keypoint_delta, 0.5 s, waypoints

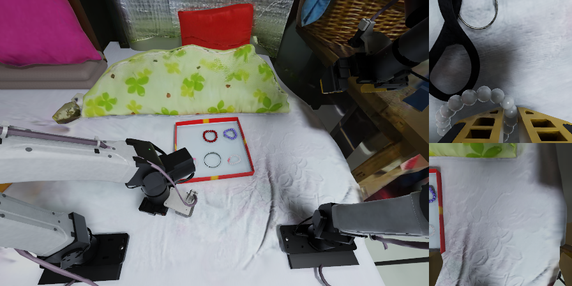R 333 247 371, -3 88 47, 100 -1 7, 94. L -137 542 175, -3 100 -3, -23 -4 -97, 9. Camera 556, 3 79 61, 100 -3 0

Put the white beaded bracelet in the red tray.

R500500500495499500504499501 L503453504510502513505500496
